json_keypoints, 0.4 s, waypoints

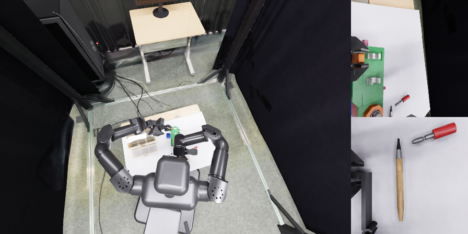R 239 -65 39, 0 -8 -100, -100 -5 0, 20. L 436 49 129, 8 -84 -54, -100 -9 0, 16. Camera 66 -6 1294, 38 2 -92, 8 -100 2
{"right": {"points": [238.8, -55.2, 158.4, 258.9, -63.7, 38.7, 218.6, -65.8, 38.8]}, "left": {"points": [426.8, 149.1, 193.6, 418.6, 46.9, 128.7, 454.3, 50.3, 128.7]}}

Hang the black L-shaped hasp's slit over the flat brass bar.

{"right": {"points": [240.2, -59.3, 156.9, 261.3, -69.1, 37.3, 220.3, -71.6, 37.4]}, "left": {"points": [427.1, 148.1, 195.0, 426.5, 47.7, 128.7, 446.4, 49.5, 128.7]}}
